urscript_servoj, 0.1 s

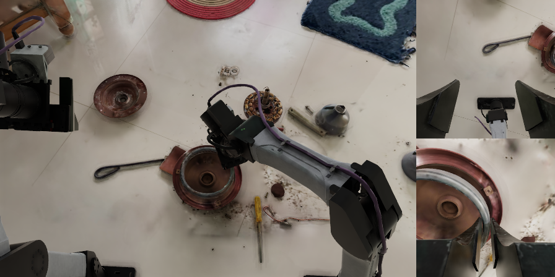R joints 45 113 88 -44 9 19, 312 -21 69, 35 14 -92, 40 -91 1, 13. L joints 11 86 111 -86 6 11, 280 354 308, 50 -1 -86, -2 -100 0, 87. Camera -30 12 850, 46 3 -88, 4 -100 -1
servoj([0.7836, 1.9679, 1.5386, -0.7758, 0.1497, 0.3357]) # right
rq_move(217) # right
servoj([0.1963, 1.4945, 1.9399, -1.5033, 0.1062, 0.1876]) # left
rq_move(0) # left

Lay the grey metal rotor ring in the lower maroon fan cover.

servoj([0.7934, 1.9657, 1.5258, -0.7504, 0.1562, 0.3446]) # right
rq_move(255) # right
